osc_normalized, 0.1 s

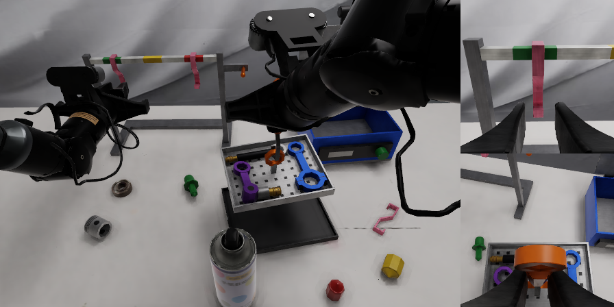R 360 -64 229, 66 15 -74, 19 -98 -4, 16. L 541 233 176, 100 -3 -8, -3 -100 0, 25. Camera 16 -12 480, 73 4 -68, 1 -100 -5

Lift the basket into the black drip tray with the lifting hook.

[-0.005, -0.001, -0.032, -0.003, 0.000, 0.003, 1.00, 0.000, 0.000, 0.000, 0.000, 0.000, 0.000, 0.49]
